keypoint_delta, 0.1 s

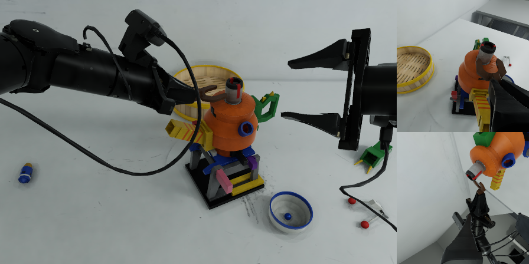R 134 213 320, -81 33 48, -14 70 -70, 65. L -14 260 379, 79 48 37, 47 -9 -88, 9. Camera 515, 1 67 74, 100 -1 0

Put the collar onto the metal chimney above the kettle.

R500500500501497503499503497 L503511502493505508503500492
